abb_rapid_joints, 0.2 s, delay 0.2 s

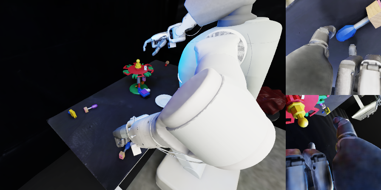R joints 148 -32 -67 120 -31 -35 1, 444 -40 304, 12 60 -79, -99 0 -15, 61, tips -54 -59 203, -53 -133 204, -26 -75 100, -5 -78 93, 13 -85 83. L joints 79 -107 -38 119 -119 -9 -22, 215 425 28, -2 8 -100, 96 28 0, 44, tips -48 70 198, -46 122 199, -25 77 99, -4 79 94, 15 84 84. Camera -80 660 622, 51 -60 -62, -77 -64 0
T_ROB_R: MoveAbsJ [148.3,-31.6,-67.2,120.2,-30.6,-34.9,0.5], vmax, fine, tool0;
T_ROB_R: g_MoveTo 60.9;
T_ROB_R: Set_thumb [-54.5,-59.3,203.3];
T_ROB_R: Set_index [-52.9,-133.2,203.5];
T_ROB_R: Set_middle [-25.6,-75.4,100.2];
T_ROB_R: Set_ring [-4.6,-77.8,93.4];
T_ROB_R: Set_little [13.5,-84.6,83.3];
T_ROB_L: MoveAbsJ [78.7,-106.7,-37.6,118.9,-119.3,-9.1,-21.8], vmax, fine, tool0;
T_ROB_L: g_MoveTo 43.7;
T_ROB_L: Set_thumb [-47.6,69.9,198.0];
T_ROB_L: Set_index [-46.2,122.3,198.7];
T_ROB_L: Set_middle [-24.6,76.6,99.3];
T_ROB_L: Set_ring [-4.4,78.7,94.3];
T_ROB_L: Set_little [14.9,84.0,84.1];

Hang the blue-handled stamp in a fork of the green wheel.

T_ROB_R: g_MoveTo 62.9;
T_ROB_R: Set_thumb [-54.5,-59.6,203.3];
T_ROB_R: Set_index [-52.8,-133.0,203.5];
T_ROB_R: Set_middle [-25.7,-75.5,100.1];
T_ROB_R: Set_little [13.4,-84.7,83.3];
T_ROB_L: MoveAbsJ [78.6,-105.7,-38.4,117.8,-119.1,-10.1,-22.0], vmax, fine, tool0;
T_ROB_L: g_MoveTo 46.2;
T_ROB_L: Set_thumb [-47.6,70.0,198.0];
T_ROB_L: Set_little [14.8,84.1,84.1];
